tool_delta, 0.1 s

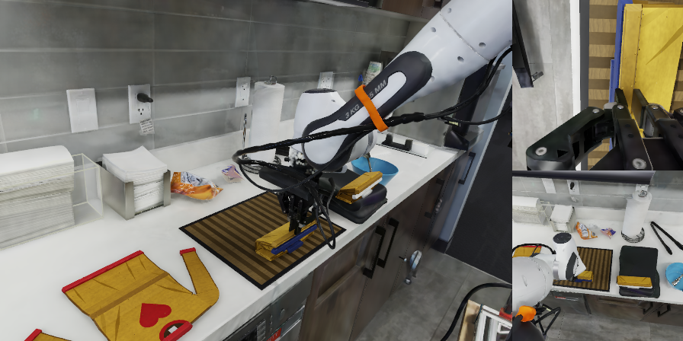R 149 474 737, 1 100 -1, -74 1 67, 13. Camera 538, 4 41 91, 99 -11 0

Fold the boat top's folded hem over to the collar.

R500468501499500500488
